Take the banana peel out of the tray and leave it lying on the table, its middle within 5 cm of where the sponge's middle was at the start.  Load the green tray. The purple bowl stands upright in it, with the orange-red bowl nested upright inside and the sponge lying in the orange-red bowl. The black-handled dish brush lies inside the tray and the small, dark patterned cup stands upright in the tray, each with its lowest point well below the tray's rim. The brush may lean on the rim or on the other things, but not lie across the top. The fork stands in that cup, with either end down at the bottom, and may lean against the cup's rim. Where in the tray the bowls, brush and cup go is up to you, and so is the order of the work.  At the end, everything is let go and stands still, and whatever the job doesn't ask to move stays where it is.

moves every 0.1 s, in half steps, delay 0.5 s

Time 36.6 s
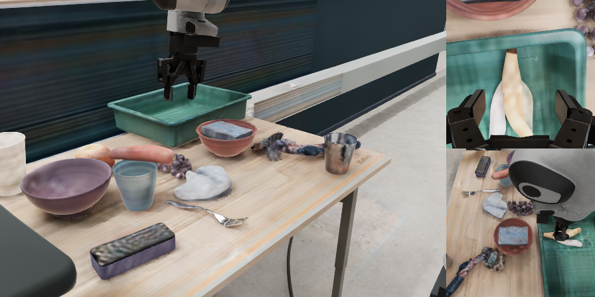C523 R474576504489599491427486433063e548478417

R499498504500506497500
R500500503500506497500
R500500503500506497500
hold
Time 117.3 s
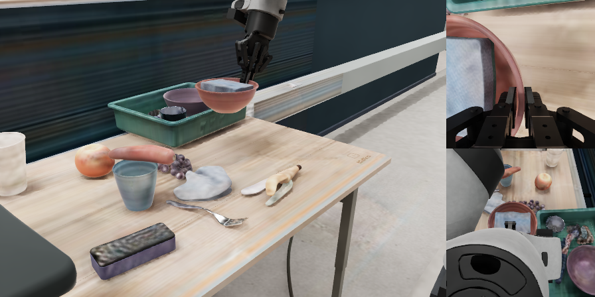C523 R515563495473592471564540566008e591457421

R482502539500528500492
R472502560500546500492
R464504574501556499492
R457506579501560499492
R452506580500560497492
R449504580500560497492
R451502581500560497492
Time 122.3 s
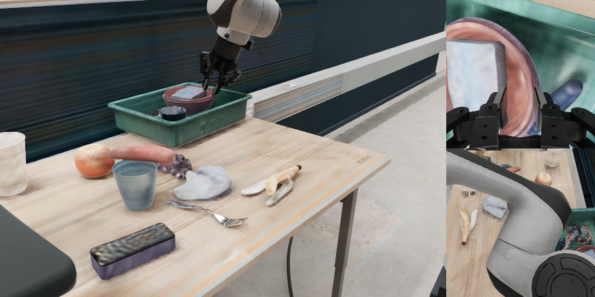C523 R493579543463592516584540463025e570485434

R509498374497464489500
R513498379499462490500
R513496384502462490500
R514492388503464492500
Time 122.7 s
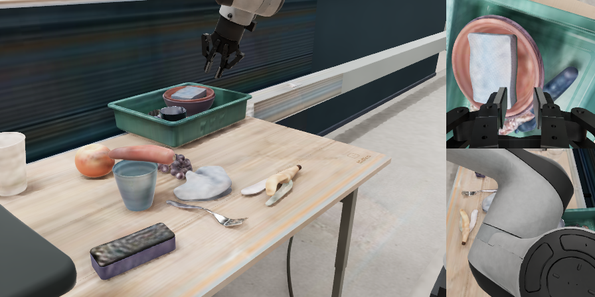C523 R494566539464592516585539466025e572476430

R513492390503464492500
R513490387503464492500
R513490390504464490500
R513490390504464490500
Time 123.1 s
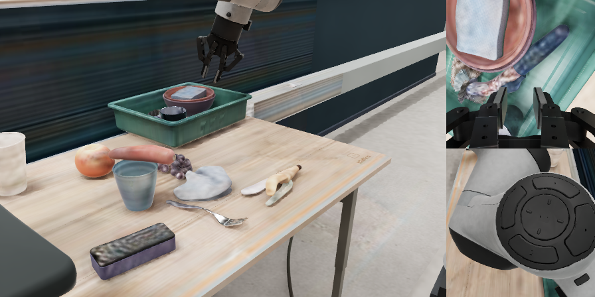C523 R493566522467594508592534479025e574466424

R511490391504464490500
R513492393503464492500
R511492394504464493500
R513492396506464492500
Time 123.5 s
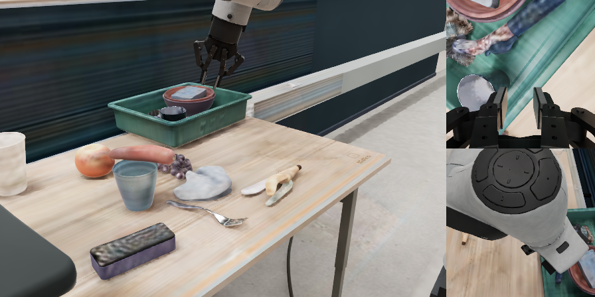C523 R493566507470595503595530494025e575459418

R513492396506464492500
R513490396506464492500
R511490397507464493500
R511490400507464493500
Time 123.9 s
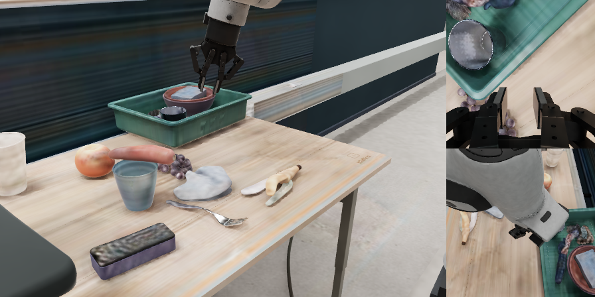C523 R492566492475597499596525509025e576453412

R511490400510464493500
R510490398510464493500
R510490398510464493500
R510490398510464493500
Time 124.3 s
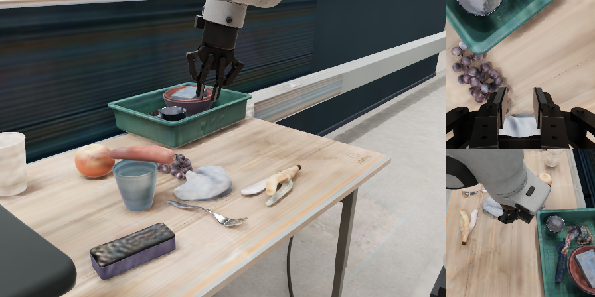C523 R492566476479598497595521524025e577448405

R510490398511462494500
R508490400511464494500
R508490400511464494500
R507490398511464494500
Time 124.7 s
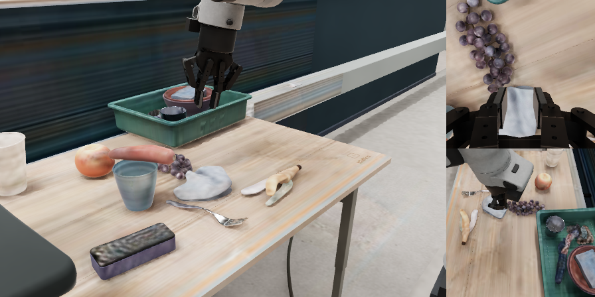C523 R492566462483598496590518539025e577443397

R507490401511464494500
R507490401511464494500
R507490401509464494500
R506490402509464494500
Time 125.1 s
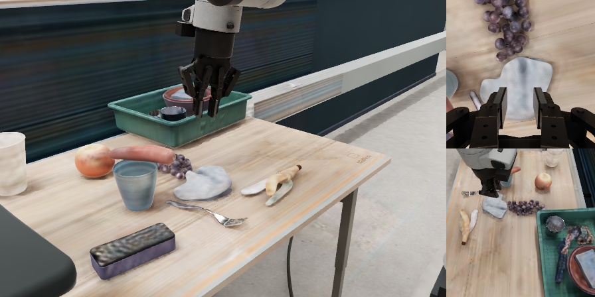C523 R492566447486599497583513554025e578440389

R503500405510466496500
R501510407509466497500
R502536422507472496500
R502554442506476497500
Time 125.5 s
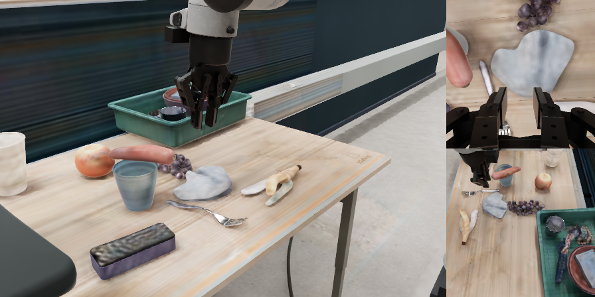C523 R491566432490600499574508567025e578437380

R502548467504484499500
R496554482500492500500
R487554490
R485554493
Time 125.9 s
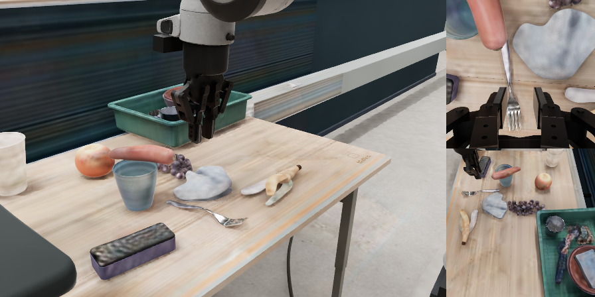C523 R491568417493600502563503578025e578436374

R483552494494498503500
R483546494493500501500
R483538494
R483530497
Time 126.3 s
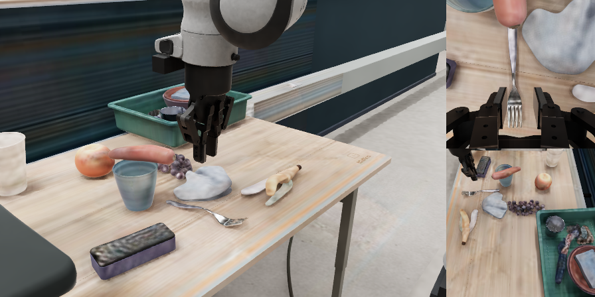C523 R493574412495600506556498583025e577436375

R479524498
R477520500
R476518501
R477520503e477514519
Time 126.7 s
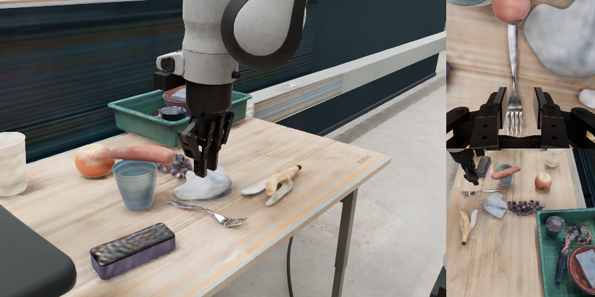C523 R493581412495600505556499583025e574438382

R479516501e479512515
R479514501
R479508498
R480506500
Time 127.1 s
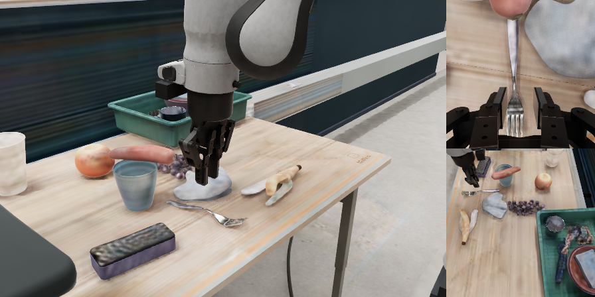C523 R493584412495600504556500583025e573440385

R479506501
R482506501
R483506500
R487506498
